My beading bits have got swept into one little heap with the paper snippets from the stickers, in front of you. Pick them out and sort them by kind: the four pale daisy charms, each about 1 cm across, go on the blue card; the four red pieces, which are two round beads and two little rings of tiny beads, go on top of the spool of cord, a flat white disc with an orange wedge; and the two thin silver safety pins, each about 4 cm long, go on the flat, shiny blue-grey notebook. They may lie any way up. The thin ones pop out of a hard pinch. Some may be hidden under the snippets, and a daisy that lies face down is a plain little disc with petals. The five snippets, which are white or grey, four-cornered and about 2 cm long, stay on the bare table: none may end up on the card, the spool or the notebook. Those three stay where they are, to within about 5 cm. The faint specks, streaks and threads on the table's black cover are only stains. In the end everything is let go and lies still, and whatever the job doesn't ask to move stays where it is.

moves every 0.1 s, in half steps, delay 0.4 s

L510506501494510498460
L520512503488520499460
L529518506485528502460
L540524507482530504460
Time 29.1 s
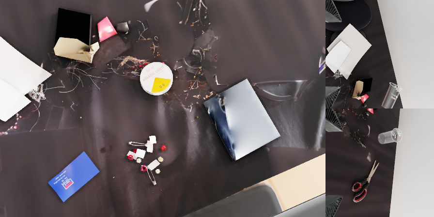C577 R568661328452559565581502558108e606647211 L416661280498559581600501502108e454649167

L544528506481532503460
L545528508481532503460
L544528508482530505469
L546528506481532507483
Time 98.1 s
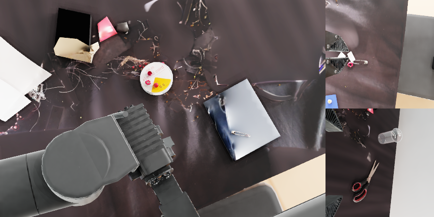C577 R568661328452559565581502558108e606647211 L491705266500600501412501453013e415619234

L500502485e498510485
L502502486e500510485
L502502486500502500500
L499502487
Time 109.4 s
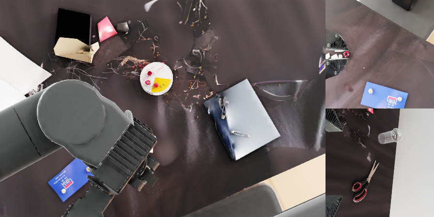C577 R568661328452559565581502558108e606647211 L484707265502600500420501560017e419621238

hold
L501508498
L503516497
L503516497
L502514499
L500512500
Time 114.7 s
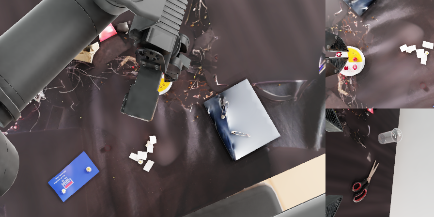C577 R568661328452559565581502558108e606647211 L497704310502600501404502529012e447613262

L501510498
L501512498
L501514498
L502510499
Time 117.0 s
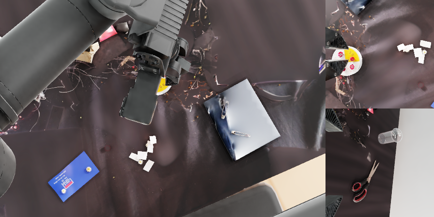C577 R568661328452559565581502558108e606647211 L496704308501600500405501530021e445614261

L486498436501508498500
L486500438
L486502438500506500500
L483504433500508500500
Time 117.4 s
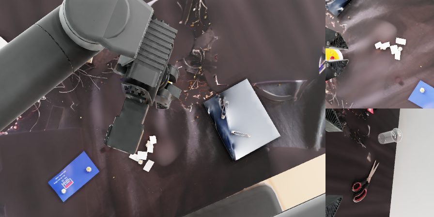C577 R568661328452559565581502558108e606647211 L492703294501600500406501535021e433617253

L484506438498506499500
L486508444498506499500
L488510451
L491510456501504498500
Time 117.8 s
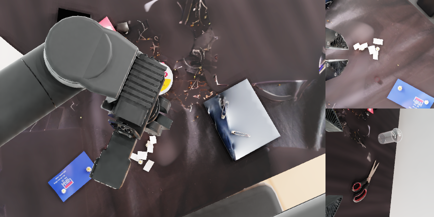C577 R568661328452559565581502558108e606647211 L488703282501600501408501539021e425619246

L493506465
L495504474498502499500
L496502482
L496504484500502500500
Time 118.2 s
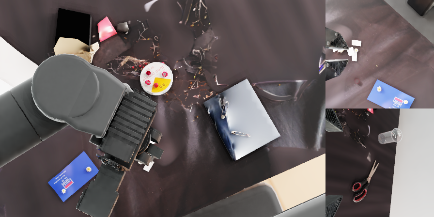C577 R568661328452559565581502558108e606647211 L485705273501600500409501542021e420621240

L497506487
L497504487500502500500
L499504487
L497504487500502500500
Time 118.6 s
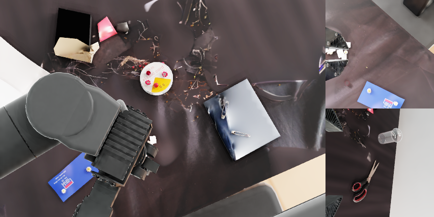C577 R568661328452559565581502558108e606647211 L484706268501600500410501543021e418621236

L497504487
L498502491
L501502496
hold
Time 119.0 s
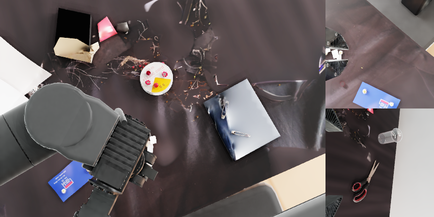C577 R568661328452559565581502558108e606647211 L483707265501600501410501544021e417622234

hold
hold
L502510499500502500493
L505520497500502500493
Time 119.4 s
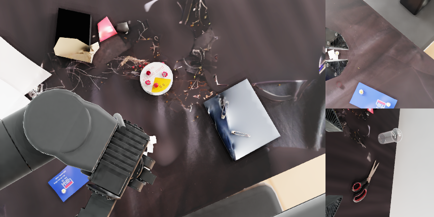C577 R568661328452559565581502558108e606647211 L483707264501600500411501545021e417622233

L503522497498500499494
L502520499
L500514500
L501510498
L500508500
L500506500
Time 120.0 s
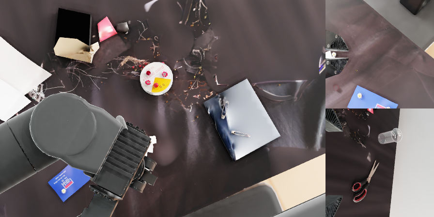C577 R568661328452559565581502558108e606647211 L483711264501600500411501545014e418624233

L503502505
L506502510
L507502512
L505502514
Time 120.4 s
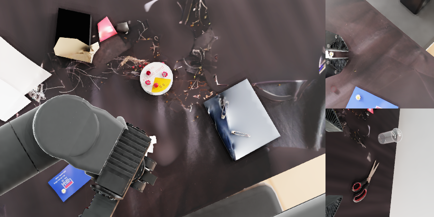C577 R568661328452559565581502558108e606647211 L483713264501600500411501545014e418624234

L503502511
L500500500
L500500500
hold
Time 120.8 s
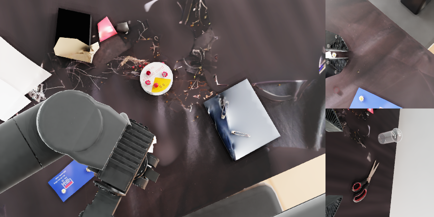C577 R568661328452559565581502558108e606647211 L485713266502600500411501545014e419624235

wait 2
L501500502
L503502505499502502500
L502502507
L502502509
L500502508
L502502509
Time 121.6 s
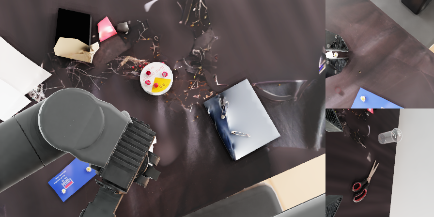C577 R568661328452559565581502558108e606647211 L485713266501600500411501545014e420624235

L500502506
L499502504
hold
hold
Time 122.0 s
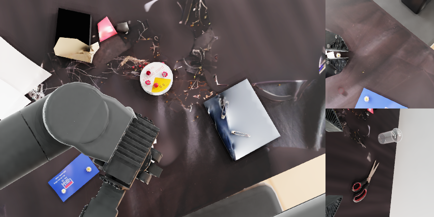C577 R568661328452559565581502558108e606647211 L486713267501600500411501546014e421625237

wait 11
L498502501500500500493
L498502501500500500493
hold
hold
hold
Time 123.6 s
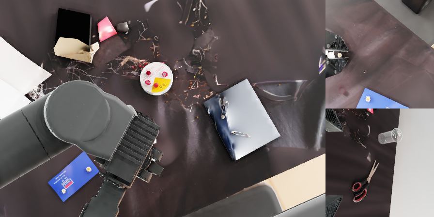C577 R568661328452559565581502558108e606647211 L486713268501600500411501546012e421624237

hold
L498492501
L498482501
L499464502
L501450502
L500464506
